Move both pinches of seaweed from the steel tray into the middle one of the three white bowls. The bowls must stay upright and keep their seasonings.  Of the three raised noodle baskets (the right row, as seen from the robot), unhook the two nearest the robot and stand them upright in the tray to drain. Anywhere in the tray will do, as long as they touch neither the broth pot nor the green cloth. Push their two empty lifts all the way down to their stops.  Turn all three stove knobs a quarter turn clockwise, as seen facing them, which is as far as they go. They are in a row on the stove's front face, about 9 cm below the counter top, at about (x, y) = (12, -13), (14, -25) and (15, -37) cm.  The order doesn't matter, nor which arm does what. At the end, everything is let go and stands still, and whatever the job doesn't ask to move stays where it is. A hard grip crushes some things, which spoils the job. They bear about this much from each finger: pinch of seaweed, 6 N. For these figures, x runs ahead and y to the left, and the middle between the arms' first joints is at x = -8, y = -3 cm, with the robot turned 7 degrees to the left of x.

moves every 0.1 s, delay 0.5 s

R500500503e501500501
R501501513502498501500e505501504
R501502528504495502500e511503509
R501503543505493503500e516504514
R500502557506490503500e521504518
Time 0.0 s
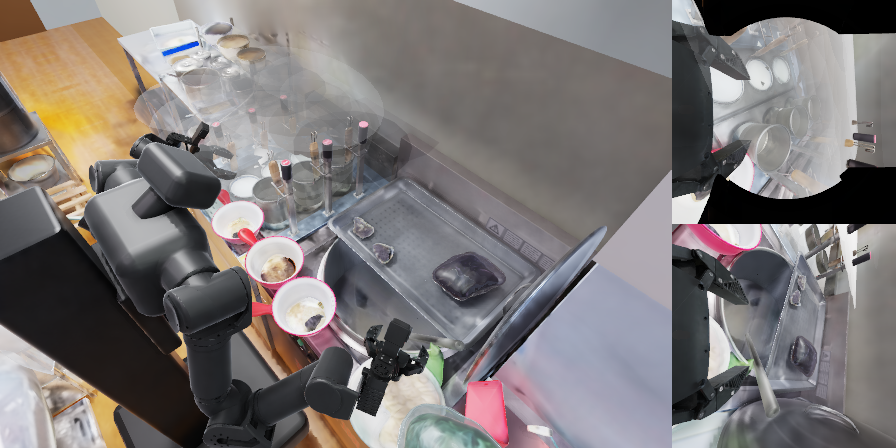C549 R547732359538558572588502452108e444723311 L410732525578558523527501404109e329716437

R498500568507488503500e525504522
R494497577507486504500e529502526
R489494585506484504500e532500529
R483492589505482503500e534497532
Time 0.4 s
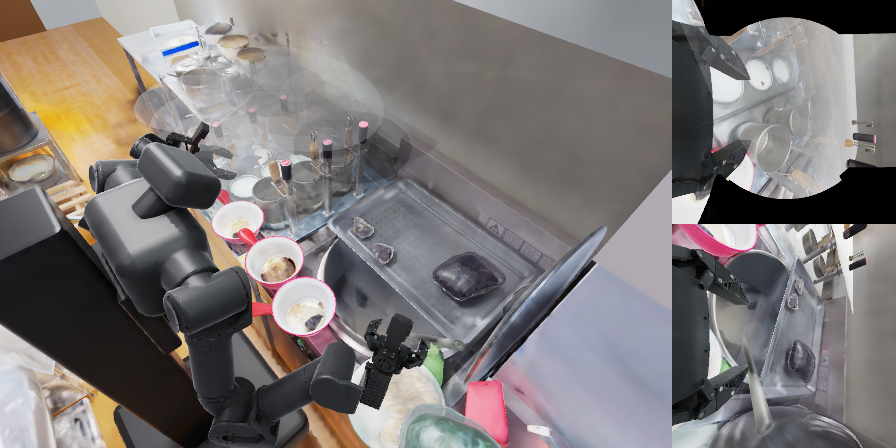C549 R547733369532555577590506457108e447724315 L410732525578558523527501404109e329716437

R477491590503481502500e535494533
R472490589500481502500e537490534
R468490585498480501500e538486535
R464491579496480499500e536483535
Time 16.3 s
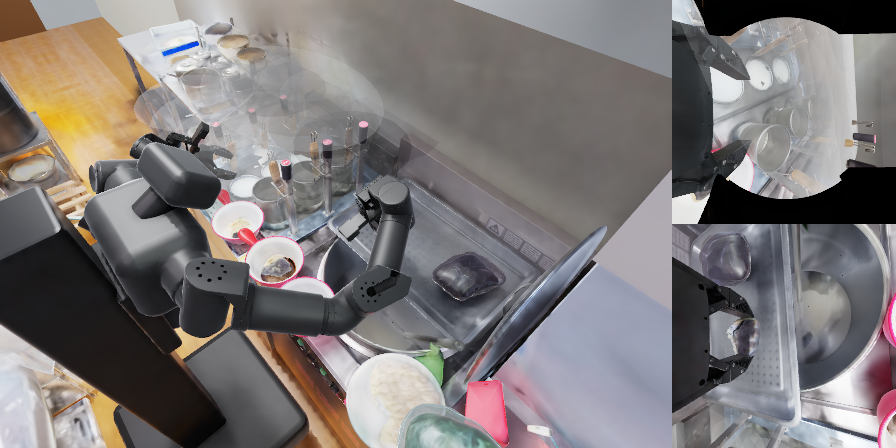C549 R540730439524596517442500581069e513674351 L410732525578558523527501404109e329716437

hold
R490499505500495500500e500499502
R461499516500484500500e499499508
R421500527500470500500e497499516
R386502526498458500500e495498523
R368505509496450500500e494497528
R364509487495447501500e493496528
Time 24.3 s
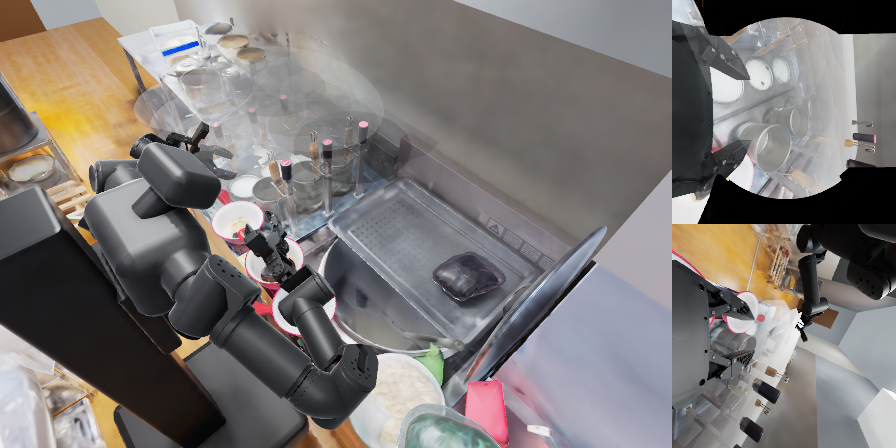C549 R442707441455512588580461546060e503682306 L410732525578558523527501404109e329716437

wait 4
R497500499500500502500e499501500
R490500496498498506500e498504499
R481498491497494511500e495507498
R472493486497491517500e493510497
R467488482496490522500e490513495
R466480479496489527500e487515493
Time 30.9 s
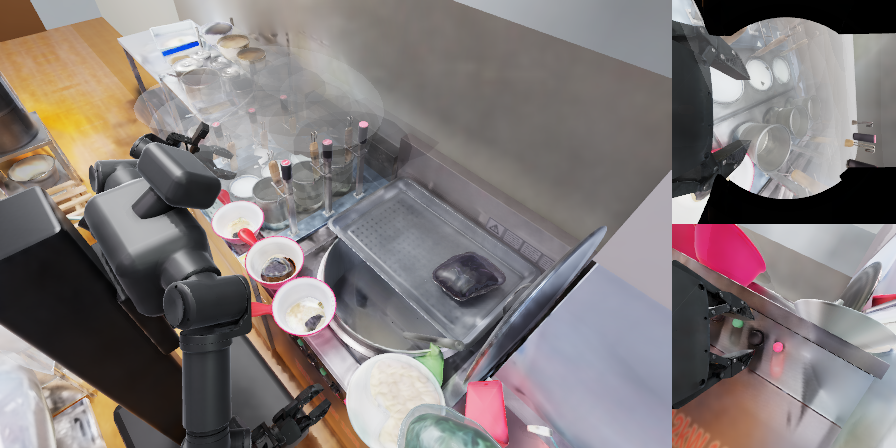C549 R496788339577500564531587462060e442708287 L410732525578558523527501404109e329716437

R504500503
R505499503
R504499503
R504499503
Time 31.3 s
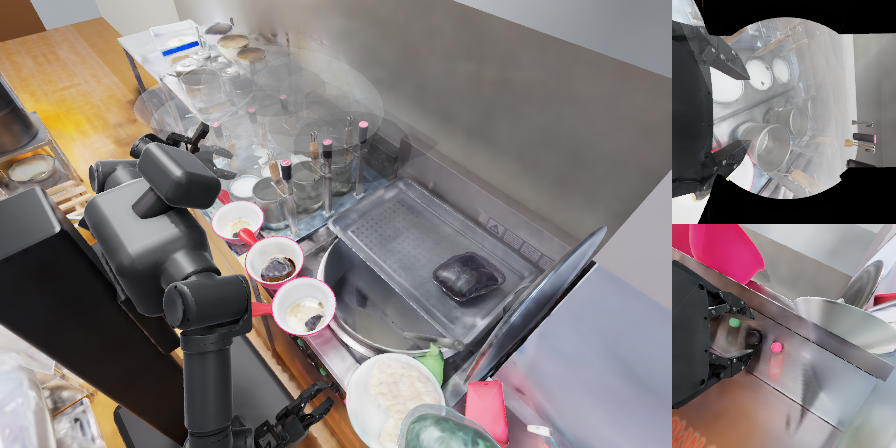C549 R498788340577500564532587462060e443708287 L410732525578558523527501404109e329716437

R504499504
R504499504
R504500503500500500460
R504500502500500500460
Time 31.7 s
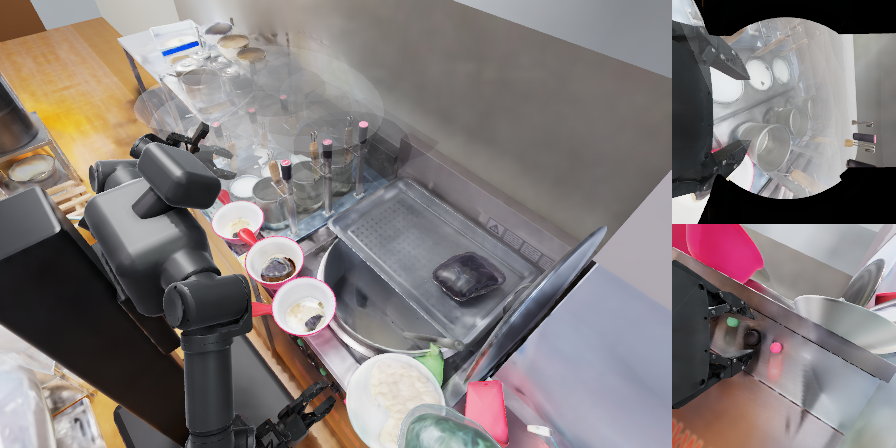C549 R499788341577500564532587462060e444708287 L410732525578558523527501404109e329716437

R503499502500500499470
R503499502499500499484
R503499502509500507484
R503499502519500515484
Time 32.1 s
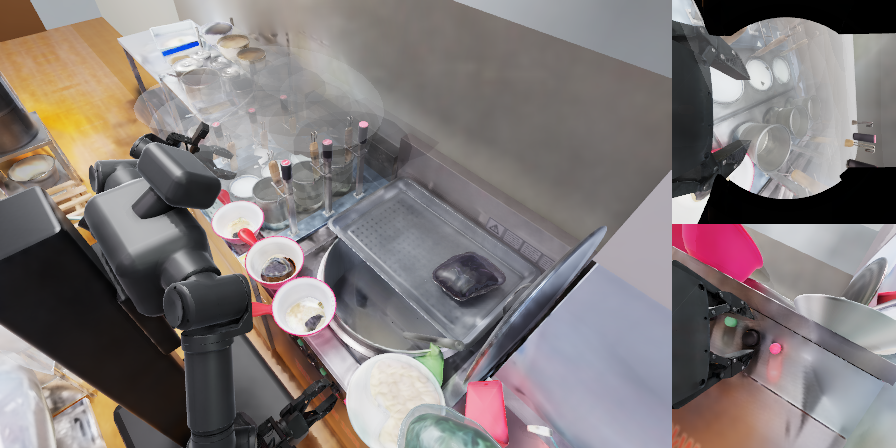C549 R501788343577500564531587462050e444708288 L410732525578558523527501404109e329716437

R503499502524499520490
R503499502526499522490
R503499502527500522490
R503499502526500522490
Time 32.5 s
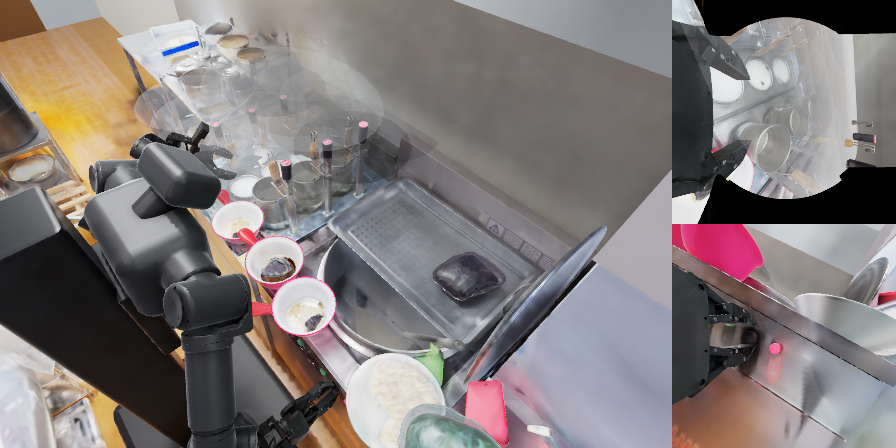C549 R501788343577500563528590466036e446707287 L410732525578558523527501404109e329716437

R503499502526499521490
R503499502527499521490
R503499502527499521490
R503499502526499521490
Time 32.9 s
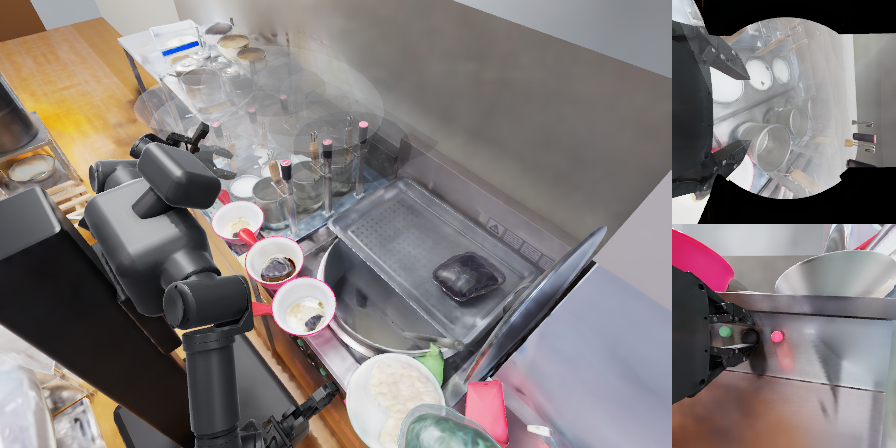C549 R501788343577500563497600503036e450703283 L410732525578558523527501404109e329716437

R503499502524500519490
R503499502522501517490
R503498502520501515490
R503498502518500513490
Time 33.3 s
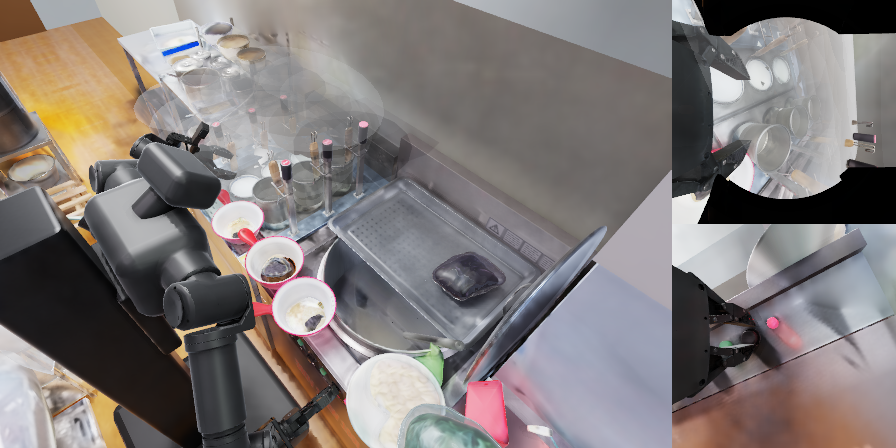C549 R501788343577500564465584541036e454704285 L410732525578558523527501404109e329716437

R504498502515500512490
R500500500500500500490
R500500500500500500490
R499498500503500503490
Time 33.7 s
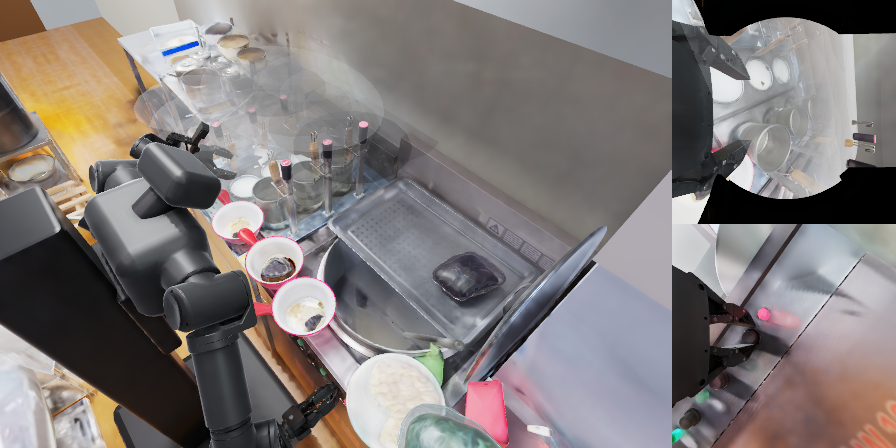C549 R501788343577501564446555564036e455709291 L410732525578558523527501404109e329716437

hold
hold
hold
hold
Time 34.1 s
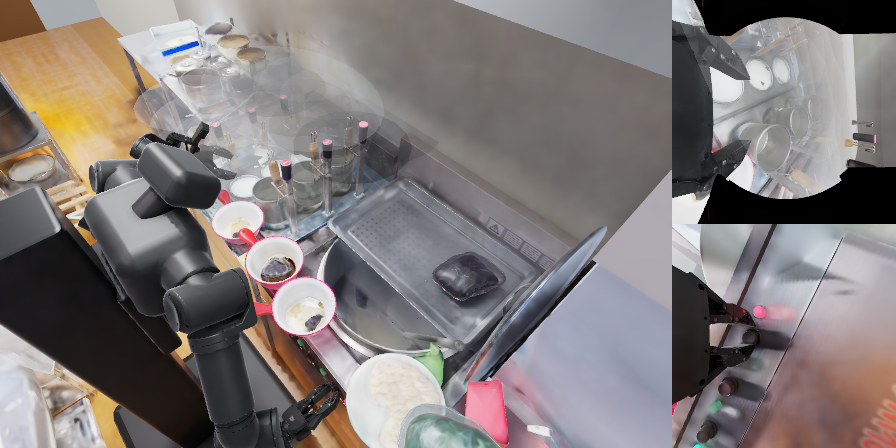C549 R501788343576501565442544568035e455713296 L410732525578558523527501404109e329716437

R500499499501500500535
R499499499501500500535
R497501501493500495539
R494501503487500490521
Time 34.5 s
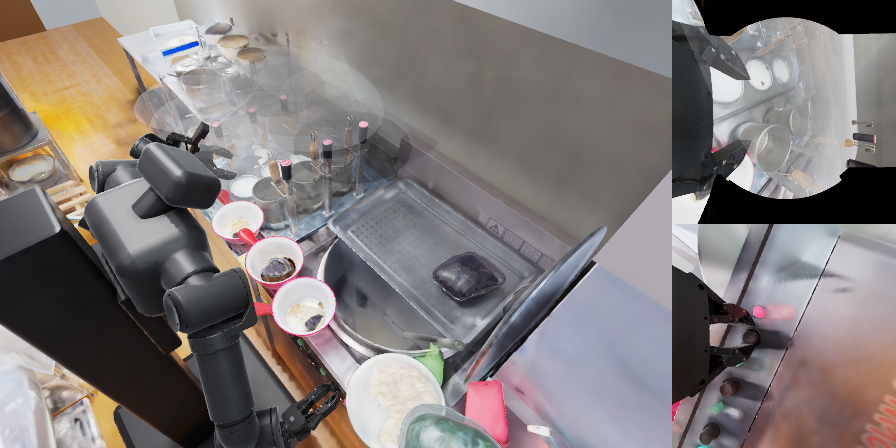C549 R501788343577501564441542569035e455714296 L410732525578558523527501404109e329716437

R492499502486500489510
R492499504487500488500
R491498506487500488500
R491498506486500488500
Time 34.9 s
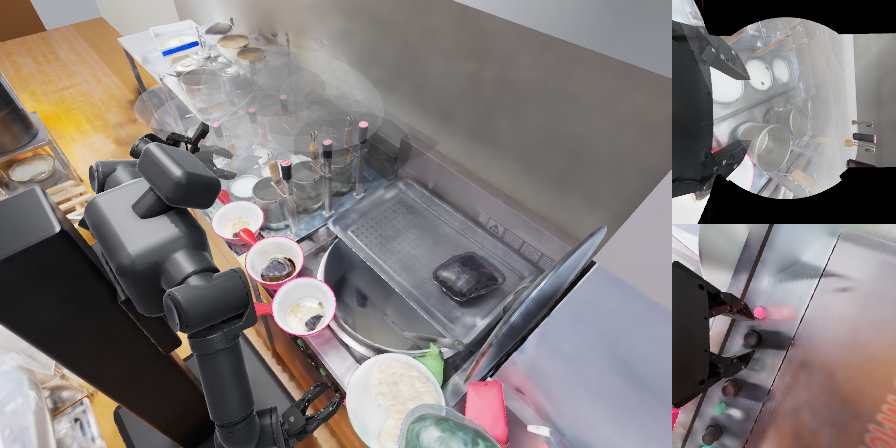C549 R500788344577501564443546568069e455712294 L410732525578558523527501404109e329716437

R490498507486499489500
R490499508486500489500
R491499509487500488500e486497495
R490499510487500488500
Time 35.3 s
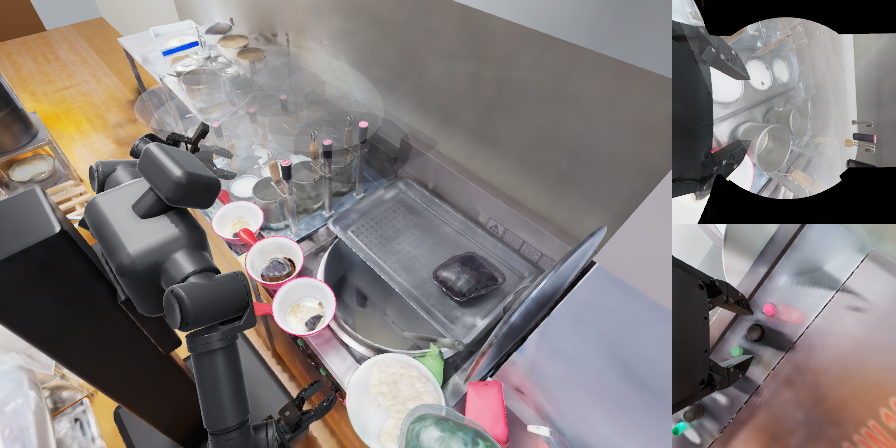C549 R497788346577500564453568556079e454706287 L410732525578558523527501404109e329716437

R490499510486501488500
R489499511487500488500
R493499506493500493500
R493500507492500493500
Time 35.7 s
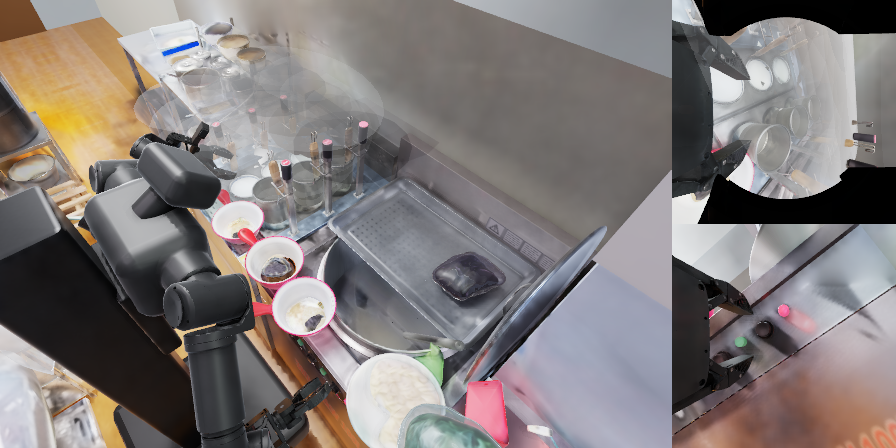C549 R494788350576501565466586539079e451704284 L410732525578558523527501404109e329716437

R491500509488499490500
R492500508493500494500
R493500507493500494500
R492500508490500491500
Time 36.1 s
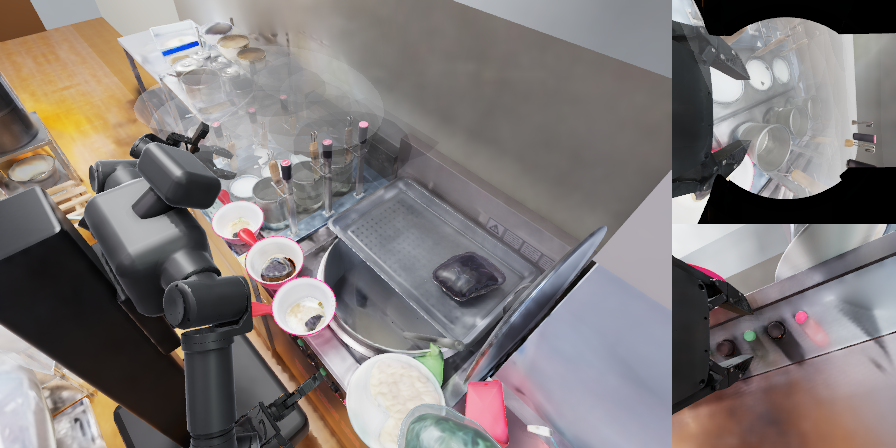C549 R491788354577500564480595524079e446704284 L410732525578558523527501404109e329716437

R492500508492500493500
R493500508493499493476
R494500508492499492476
R493501508491500492482
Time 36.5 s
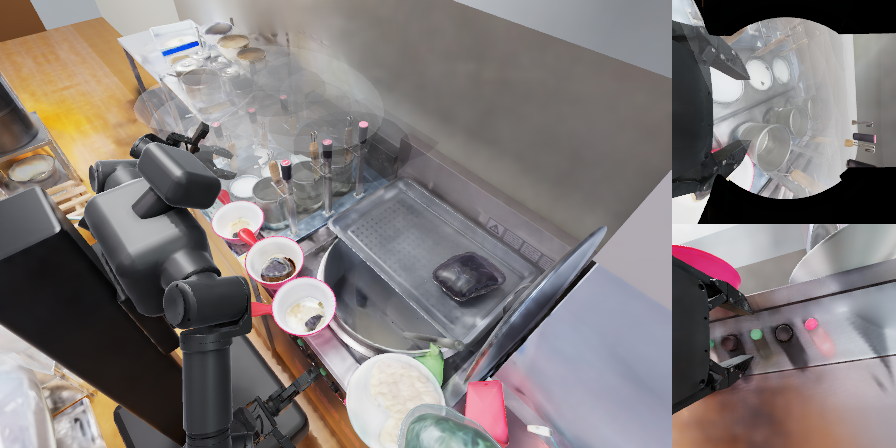C549 R488788357577501564493599507079e442706285 L410732525578558523527501404109e329716437

R495500505495500495494
R496500505495499496500
R496500506493499494500
R495500507494499493500
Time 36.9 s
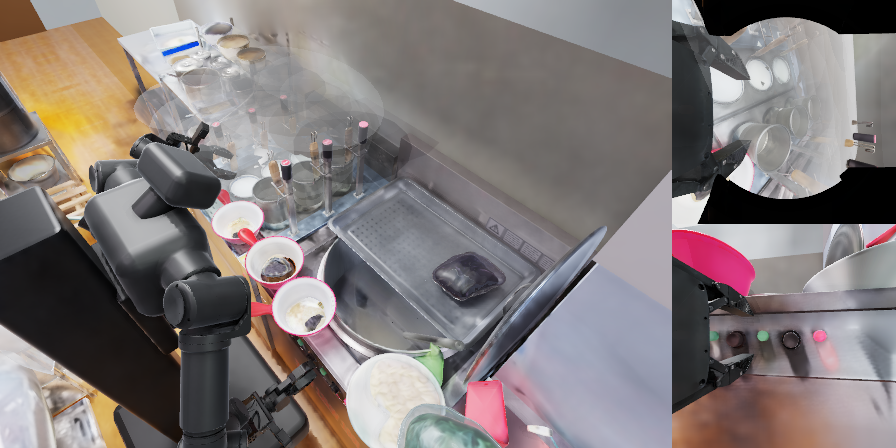C549 R486788359577500564502600497061e439707287 L410732525578558523527501404109e329716437

R495501507494499494500
R496501506494500494500
R496500506494500494500
R496501506494499494500
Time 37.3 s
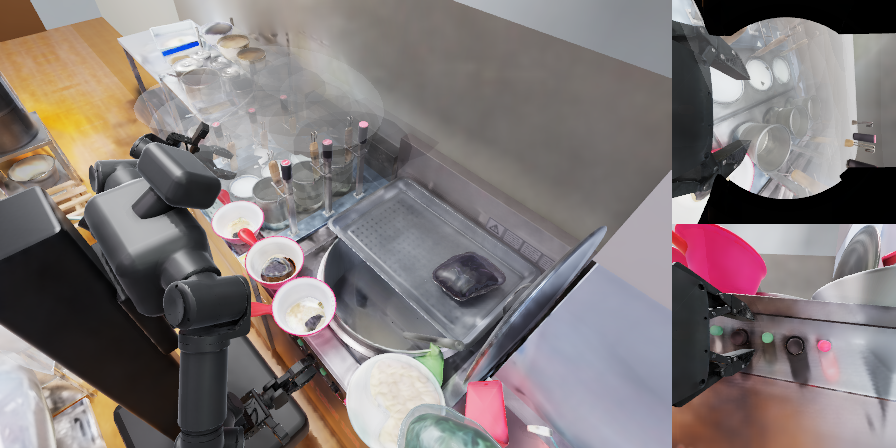C549 R485787361577501564510599487056e437709289 L410732525578558523527501404109e329716437

R496500506494499494500
R496500505495499496500
R497500506494499495500
R497500506493499493500
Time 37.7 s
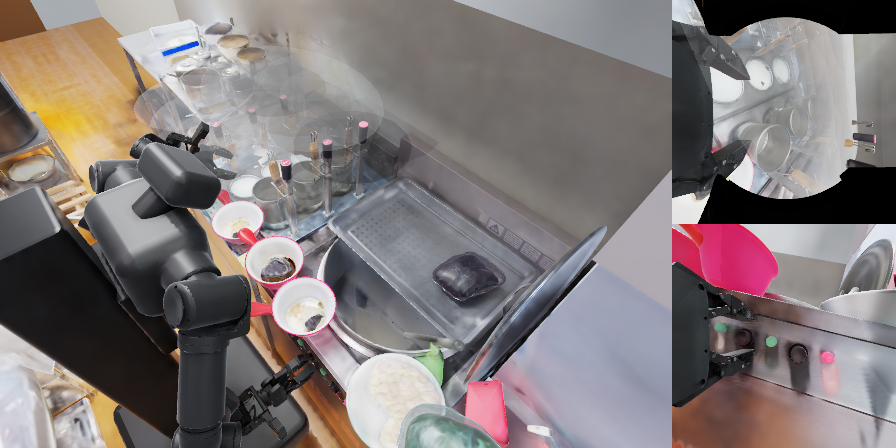C549 R484787363577500563519595477056e435712292 L410732525578558523527501404109e329716437

R497501507493499493500
R497501506494499495500
R498500505497499497464
R499500504499499499464
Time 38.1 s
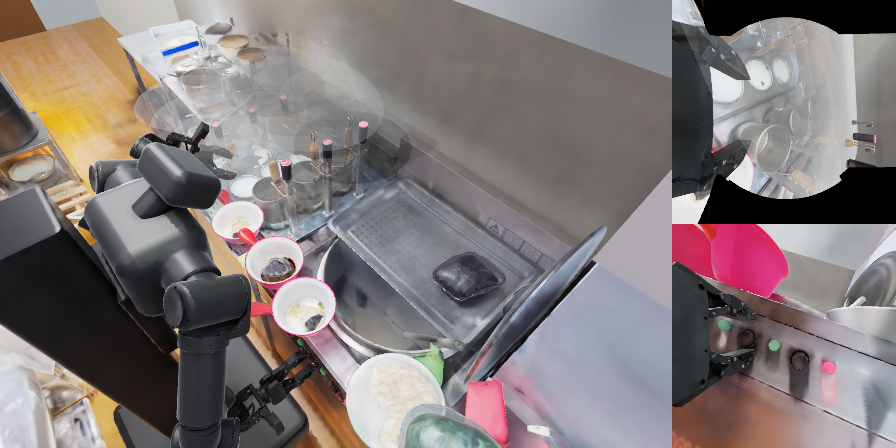C549 R483787364577500564525592469056e433713294 L410732525578558523527501404109e329716437

R501500504500499499473
R501499505501499499483
R501499505510499507483
R501499505519499515483
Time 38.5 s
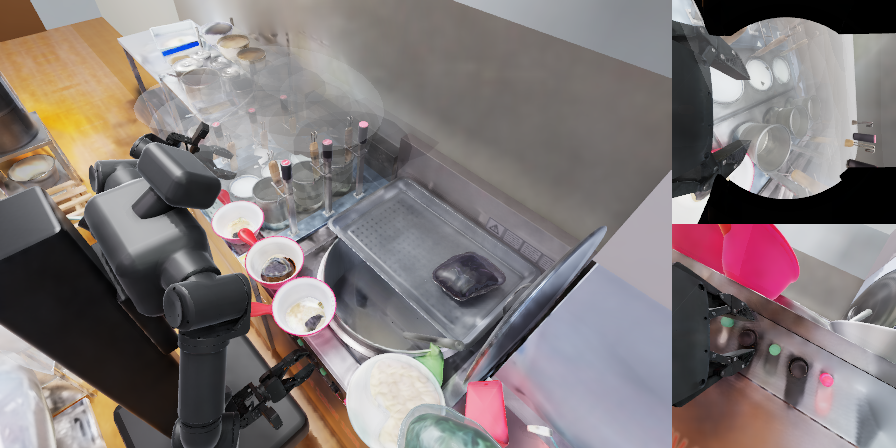C549 R483788366577500564531587462047e433715297 L410732525578558523527501404109e329716437

R501499505525499519490
R501499504527499521490
R501498505528499522490
R501498505528499522490
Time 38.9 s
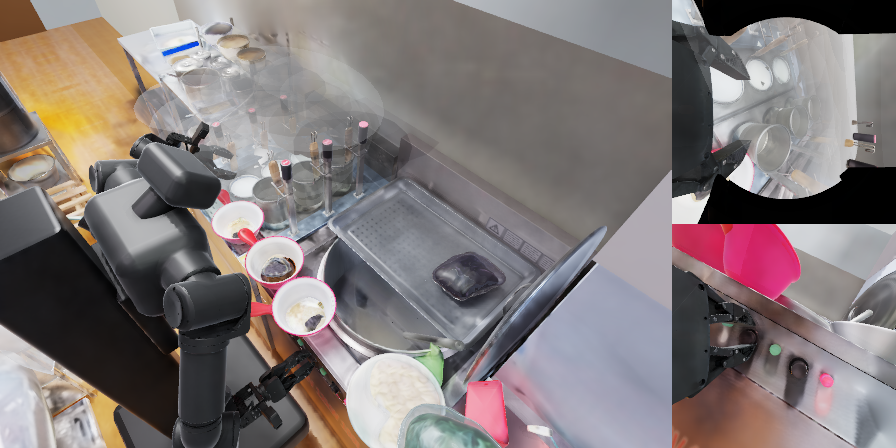C549 R483788365578500563527590466037e433714295 L410732525578558523527501404109e329716437

R501497504528499521490
R501497504527498520490
R501496504527498520490
R501496504528499520490
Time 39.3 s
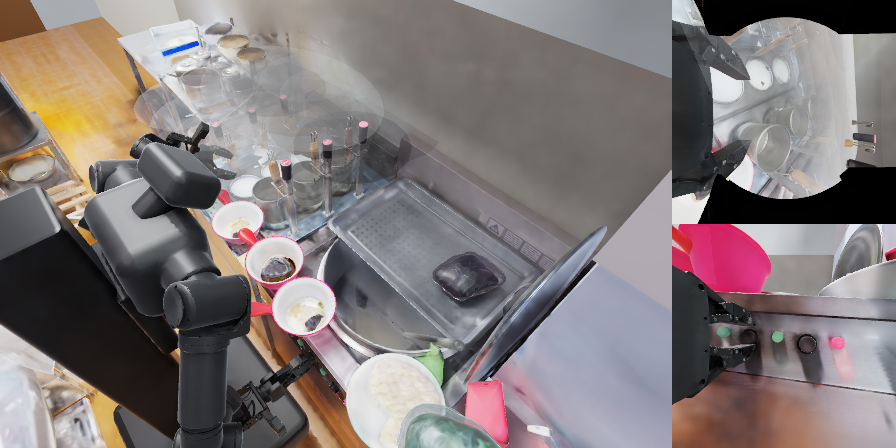C549 R483788365578501563497600503037e437710290 L410732525578558523527501404109e329716437

R501496504526499518490
R502495504524499516490
R502495504521500514490
R502495503519500513490
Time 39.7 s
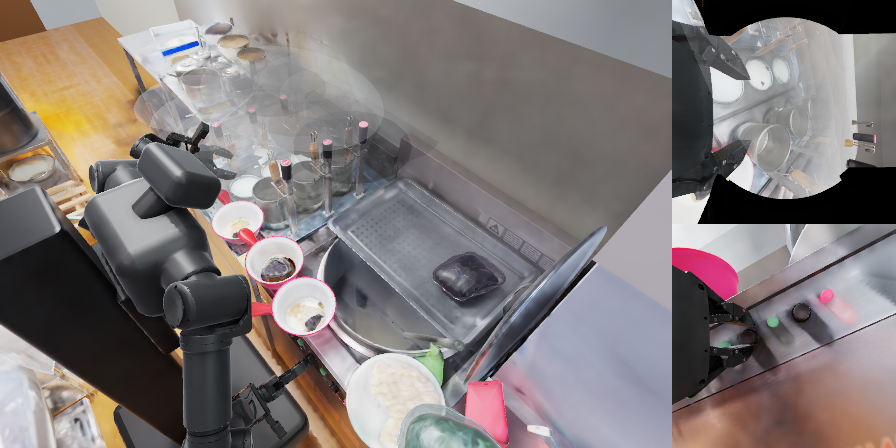C549 R483789366577502563465584540037e443709288 L410732525578558523527501404109e329716437

R502495503517501511490
R502495503515501510490
R500500500500500500490
R500500500500500500490
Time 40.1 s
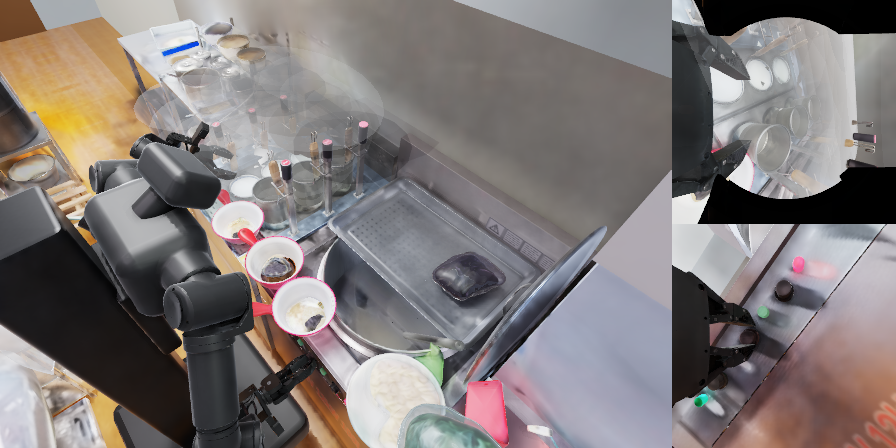C549 R482789366577502564445555563037e446711291 L410732525578558523527501404109e329716437

R500499500503500503490
hold
hold
hold
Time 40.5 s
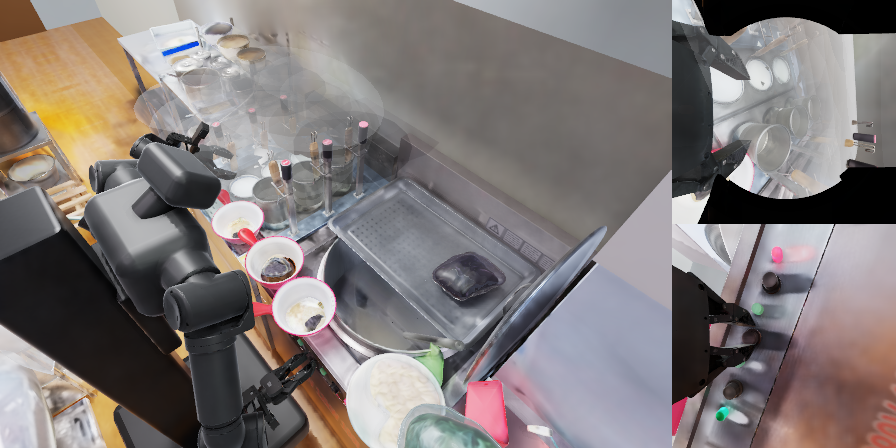C549 R482788366577501564440539571036e447714295 L410732525578558523527501404109e329716437

R499499499501500499534
R499499498500500499534
R496501501494500495538
R492501503488499490521
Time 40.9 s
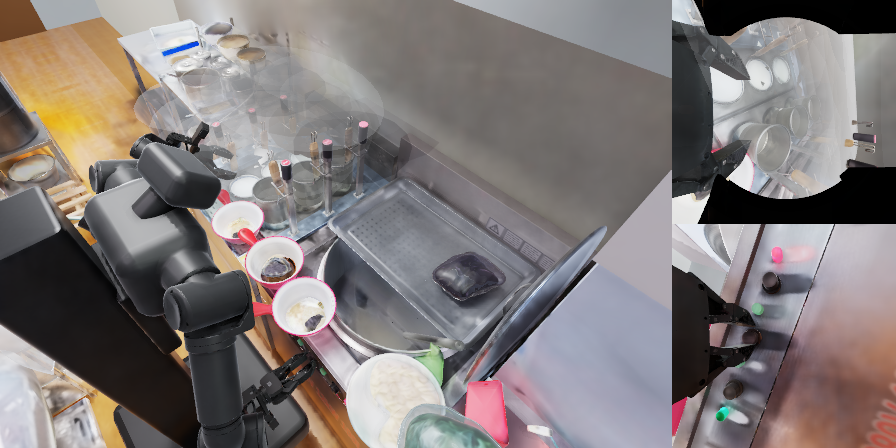C549 R482788366577502564439536571036e447714295 L410732525578558523527501404109e329716437

R491500505486499488510
R491499506486499487500
R490499508487499488500
R490500508487499488500
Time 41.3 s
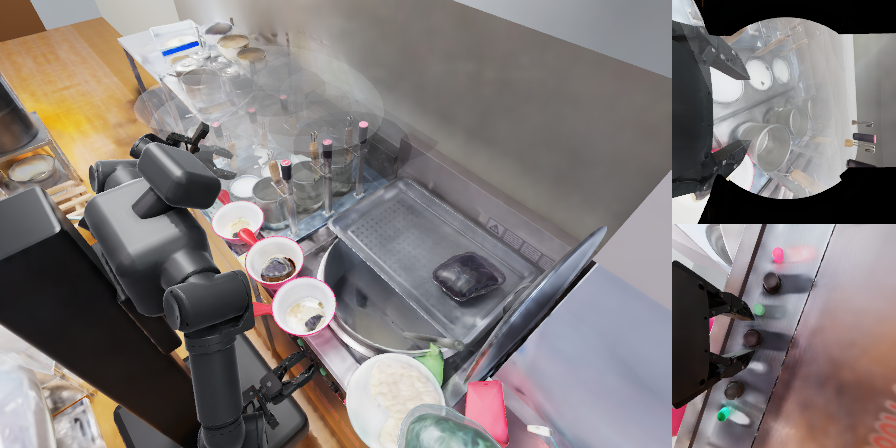C549 R481788367577501564441540570069e446713294 L410732525578558523527501404109e329716437

R493500505492499493500
R493500506493500494500
R491501508489499490500
R491500508492500493500
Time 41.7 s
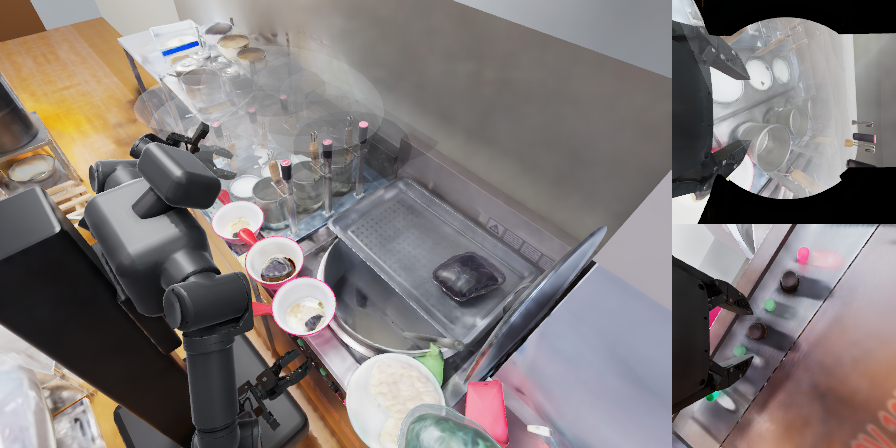C549 R478788370575500566449563558079e444711291 L410732525578558523527501404109e329716437

R492500507492500493500
R491500509490499491500
R492500508492500493500
R491500508492500492500
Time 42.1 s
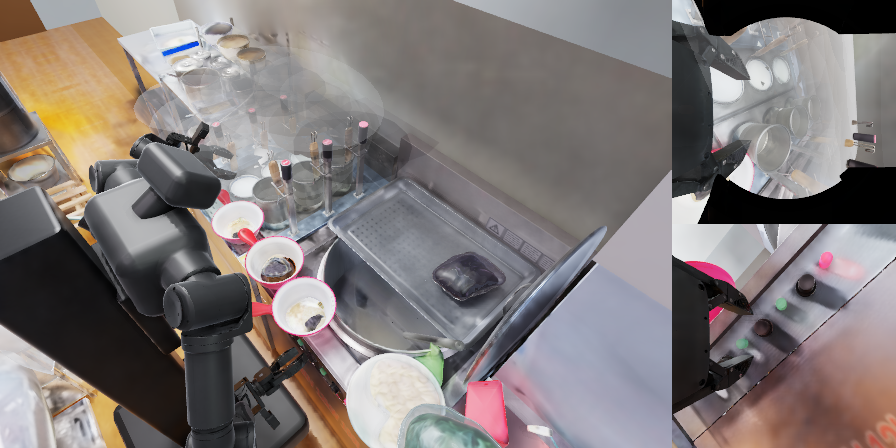C549 R475788373574499567458577548079e442711290 L410732525578558523527501404109e329716437

R489501510490499491500
R490501509491499493500
R491500508492499493500
R492501508491499492500
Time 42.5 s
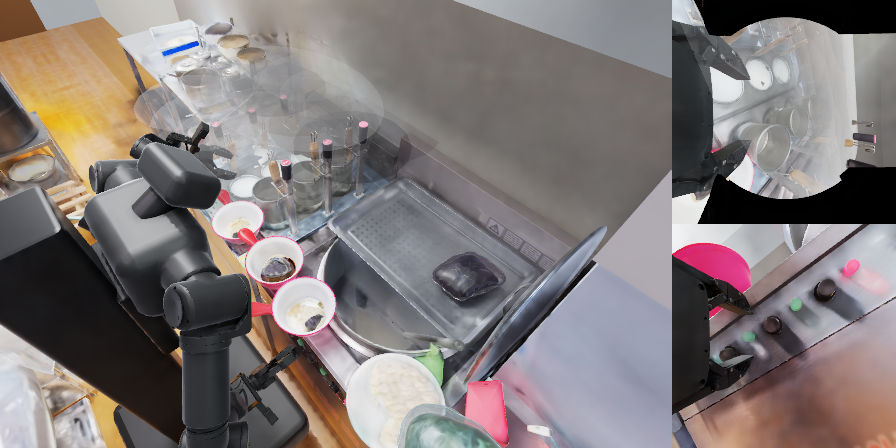C549 R472787376574499567467586538079e438711291 L410732525578558523527501404109e329716437

R492501508492500493500
R494500505495500496500
R495500506495499496476
R495500506493499494476
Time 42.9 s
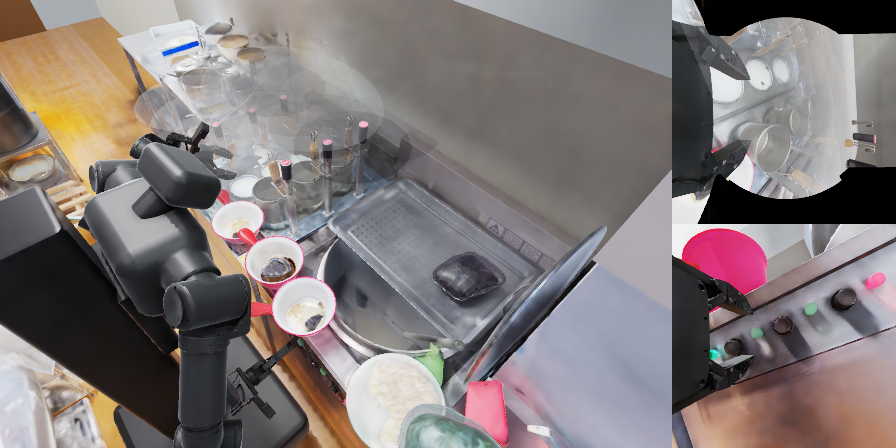C549 R469788380573499568478594525079e434713293 L410732525578558523527501404109e329716437

R494500507494500494482
R494500506495500494494
R496501504496499496500
R497501504496499497500
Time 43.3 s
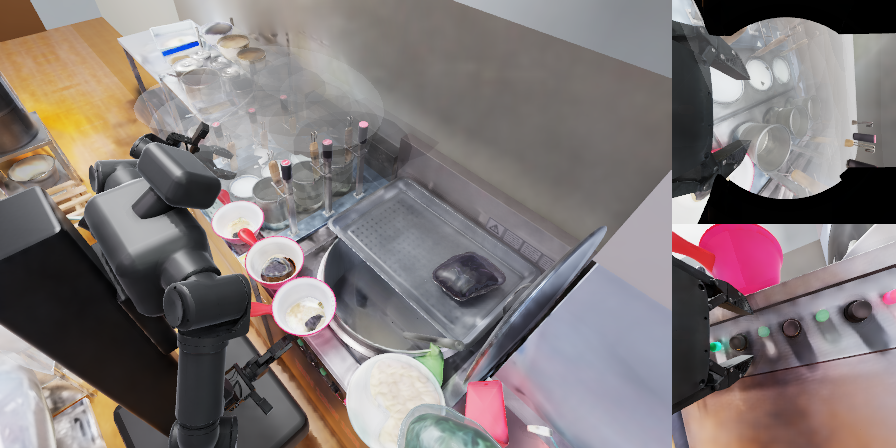C549 R467788382572500569485598515074e431714295 L410732525578558523527501404109e329716437

R497501504495499495500
R496500505495500495500
R496501504494500495500
R496501504495499495500
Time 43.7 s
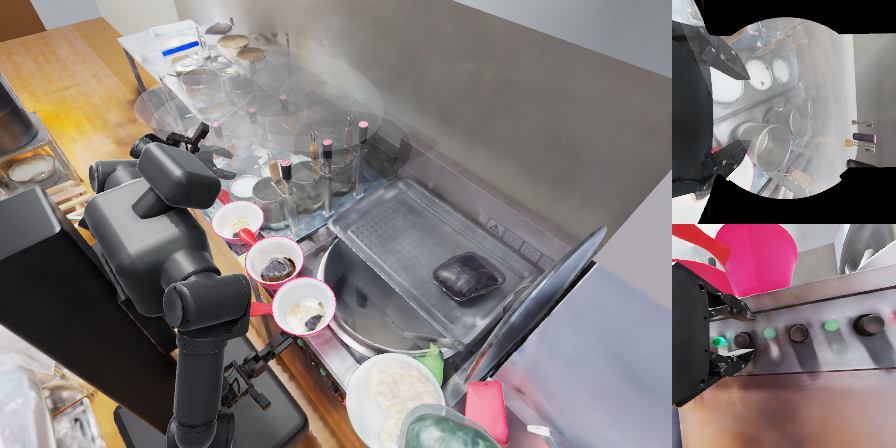C549 R465788385572500569493599508056e429715297 L410732525578558523527501404109e329716437

R497501503496499497500
R498500504495500496500
R497499505495500495500
R497500505494499494500
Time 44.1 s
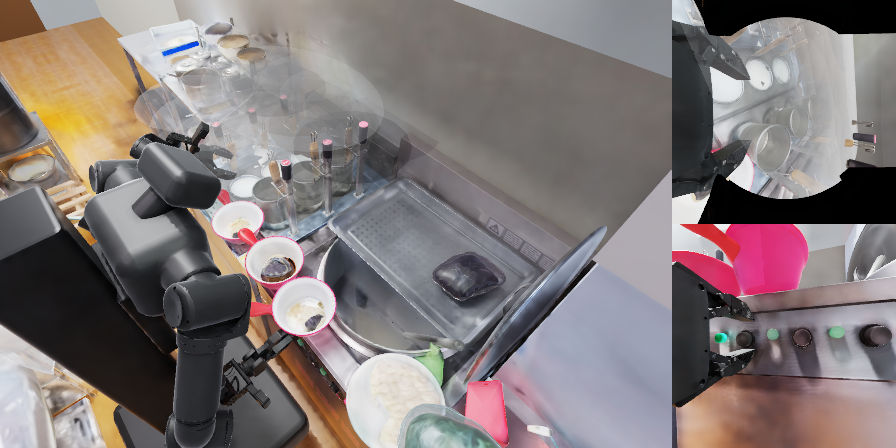C549 R464788386572500570500600500056e428716299 L410732525578558523527501404109e329716437

R498501504493499494500
R498501504496499496500
R498500503499500498463
R501500502499500499463
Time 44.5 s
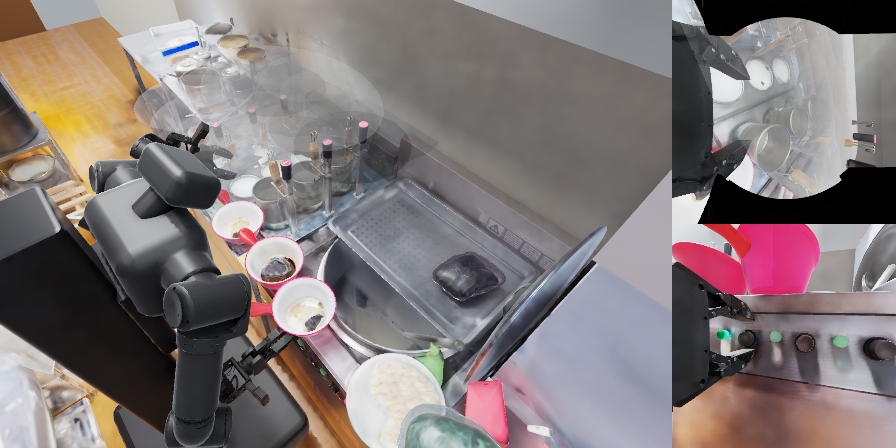C549 R464788388572501570505600494056e427717301 L410732525578558523527501404109e329716437

R501500502500500500473
R502499503500500499484
R502498503507500505484
R502498503513500510484
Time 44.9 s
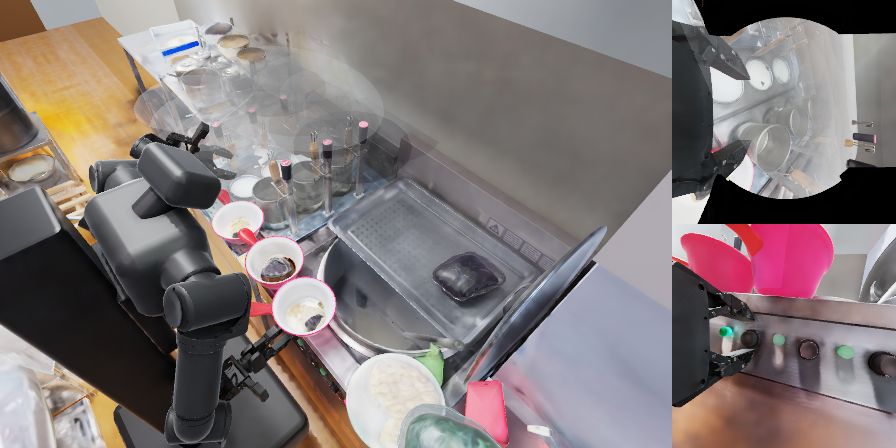C549 R463788389571501570511599487047e426718303 L410732525578558523527501404109e329716437

R502498503515500512490
R502498502515500512490
R502498502516501512490
R502498502516501512490
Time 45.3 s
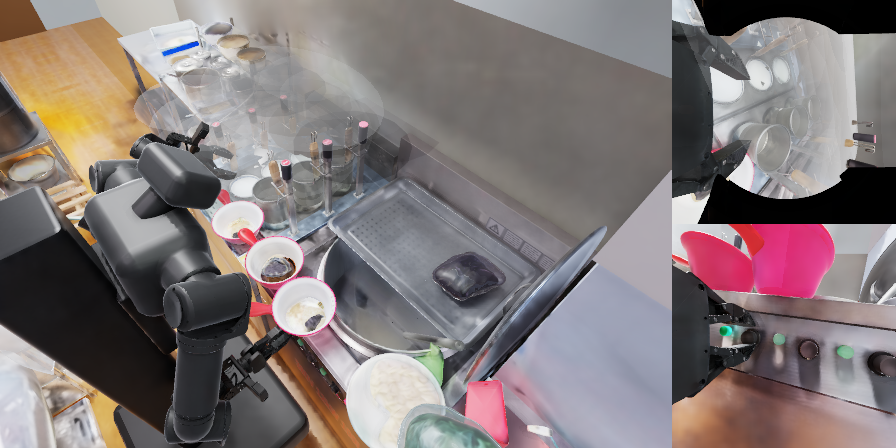C549 R463788389571501570508599490036e426717302 L410732525578558523527501404109e329716437

R502498502515500511490e512501498
R502498502515500511490e513502499
R502498503515500511490
R502498502515500511490
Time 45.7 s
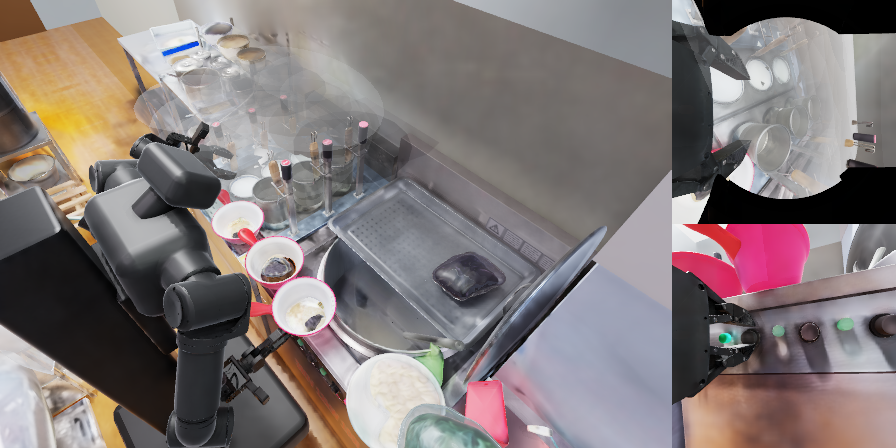C549 R463788389572499569489599513036e429717300 L410732525578558523527501404109e329716437

R502498502515500512490
R502497502515500512490
R502497502515500511490
R503497502515500511490
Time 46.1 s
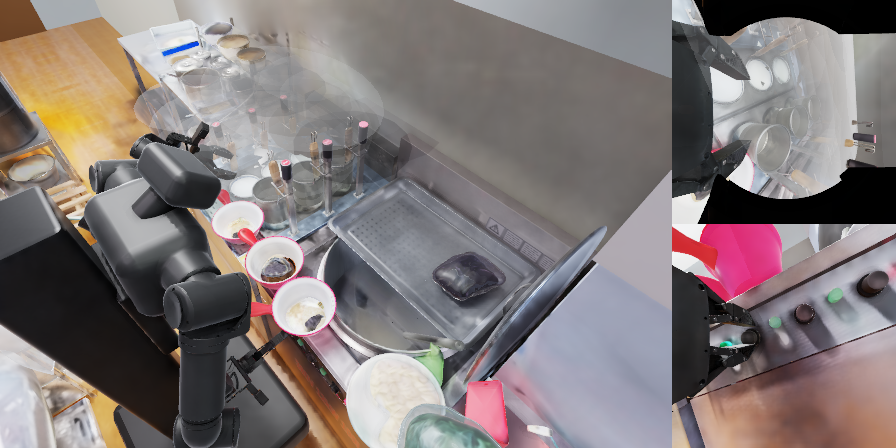C549 R463788389573498568471590534036e433717299 L410732525578558523527501404109e329716437

R503497502515500511490
R503497502516501511490
R503497502516501512490
R503497502515501512490
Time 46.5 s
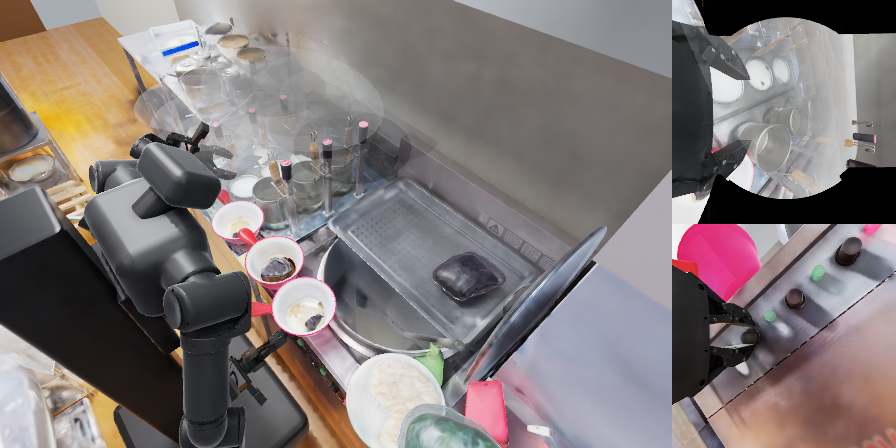C549 R463788389574497567456573552036e435718300 L410732525578558523527501404109e329716437

R503497502515501512490
R503497502516501512490
R503497502516501512490
R503497502515501512490
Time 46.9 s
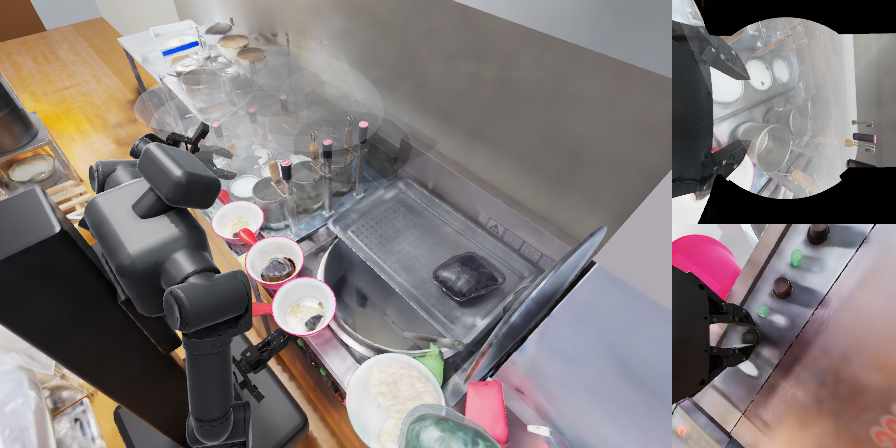C549 R463788389575497566444550566036e437720304 L410732525578558523527501404109e329716437

R503497501515501512490
R504498501516501512490
R504499502509501507490
R504500502
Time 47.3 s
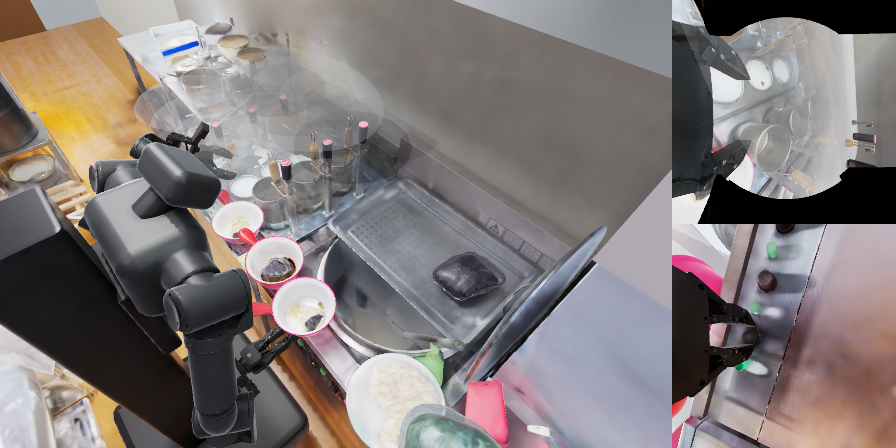C549 R463788389576498565437524574036e438722310 L410732525578558523527501404109e329716437

R500500500
hold
hold
hold
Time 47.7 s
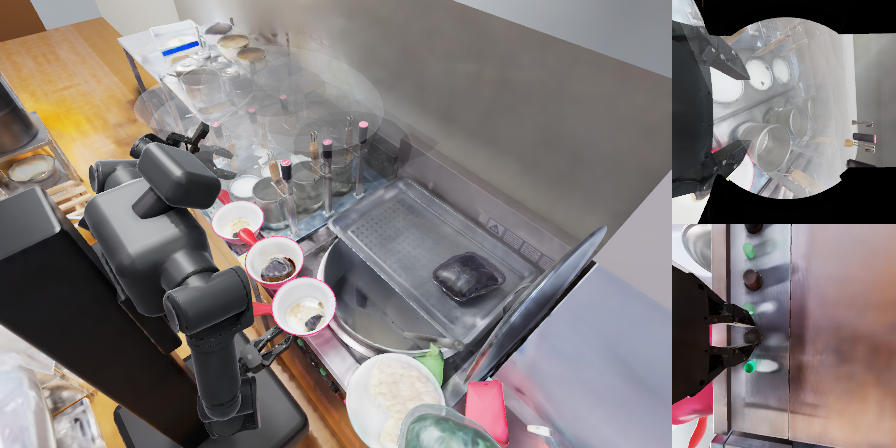C549 R463788389576498565435499576035e438725317 L410732525578558523527501404109e329716437

hold
R500500500500500500525
R499500499500500500525
R496499497500499500521
